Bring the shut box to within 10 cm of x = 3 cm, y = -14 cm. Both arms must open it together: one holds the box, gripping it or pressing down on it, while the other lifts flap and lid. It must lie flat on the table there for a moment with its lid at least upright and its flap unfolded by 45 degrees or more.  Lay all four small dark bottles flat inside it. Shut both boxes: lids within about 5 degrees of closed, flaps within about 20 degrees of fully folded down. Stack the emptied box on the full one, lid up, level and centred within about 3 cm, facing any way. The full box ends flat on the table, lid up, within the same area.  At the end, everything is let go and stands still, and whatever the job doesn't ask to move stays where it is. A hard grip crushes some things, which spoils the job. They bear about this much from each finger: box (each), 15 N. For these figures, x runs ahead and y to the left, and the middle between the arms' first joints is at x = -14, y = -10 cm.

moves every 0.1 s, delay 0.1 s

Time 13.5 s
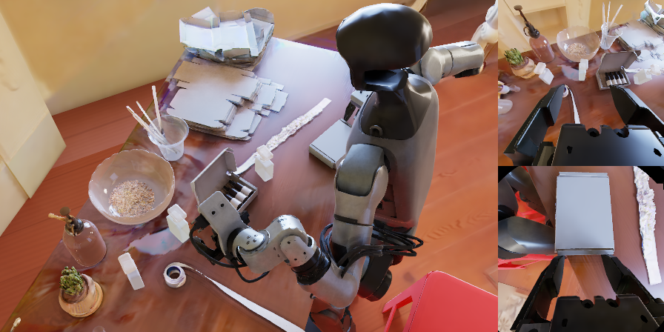C555 R565755458456580459433500574055e616690455 L477712363449560561574496567059e534705330

R487497475493518509500 L514506507501508501460
R487498475493517509500 L515505507501508501469
R486498475494516509500 L515506507501509501485e517498496
R486498476494516508500 L515506507500509501500e517498496
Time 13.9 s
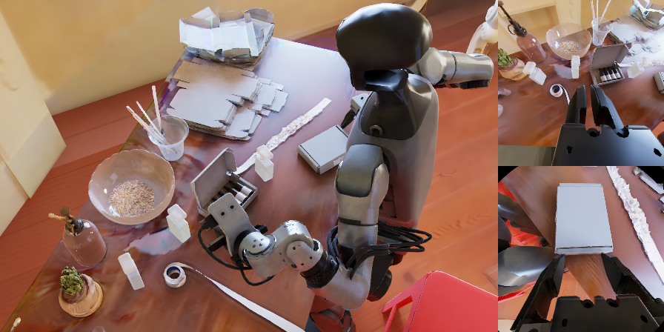C555 R561755451439572466451499587055e619692447 L482714365454560566580496560006e539706330

R487498475495515508500 L514505508501509502500
R488499478496513507500e504509472 L513505508501508502500
R489499480496511507500e502508474 L515506508501509501500
R489498482497510506500 L516507507500509500500
